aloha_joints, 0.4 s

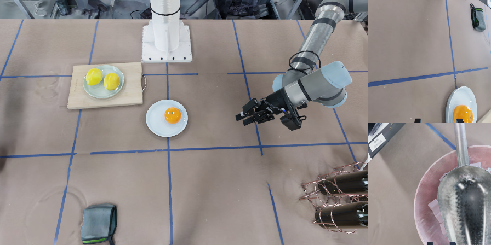R joints 71 -87 79 -33 122 85, 612 -673 142, 43 12 -89, -57 -73 -38, 24. L joints -54 -114 -75 -170 -138 -83, 551 267 169, 8 -67 -73, -9 -74 67, 46. Camera 853 4 825, -42 7 -91, 6 100 5
[-0.939, -1.986, -1.301, -2.961, -2.401, -1.440, 0.52, 1.248, -1.515, 1.374, -0.577, 2.127, 1.490, 0.28]

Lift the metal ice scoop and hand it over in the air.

[-0.939, -1.986, -1.301, -2.961, -2.401, -1.440, 0.52, 1.353, -1.584, 1.251, -0.390, 2.185, 1.456, 0.28]
